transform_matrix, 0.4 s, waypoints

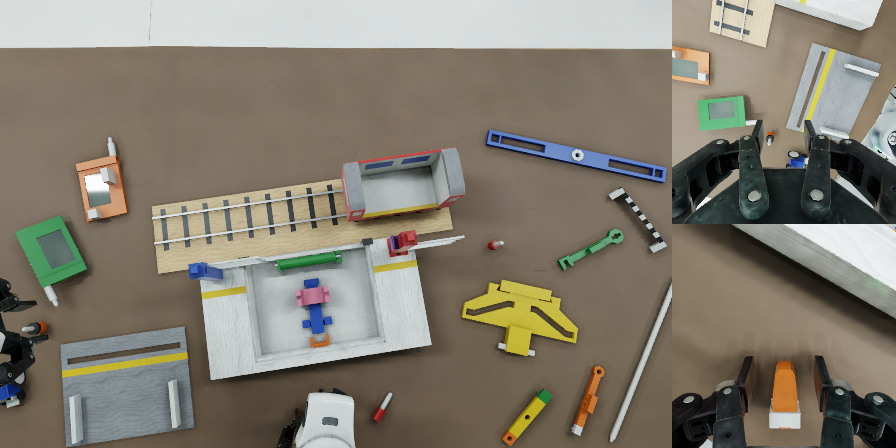R 261 47 17, 15 12 -98, 60 -80 -1, 48. L 418 402 258, 0 -1 -100, -91 -40 1, 44. Camera 454 15 873, 15 -1 -99, 0 -100 1
right matrix: 0.785 0.600 0.154 0.261 0.587 -0.800 0.122 0.047 0.196 -0.006 -0.981 0.017; gripper: 0.048
left matrix: 0.405 -0.915 -0.005 0.418 -0.915 -0.405 -0.005 0.402 0.003 0.007 -1.000 0.258; gripper: 0.044

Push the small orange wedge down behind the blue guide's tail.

right matrix: 0.785 0.600 0.155 0.263 0.588 -0.800 0.120 0.048 0.196 -0.003 -0.981 0.016
left matrix: 0.404 -0.915 -0.006 0.417 -0.915 -0.404 -0.004 0.402 0.001 0.007 -1.000 0.258
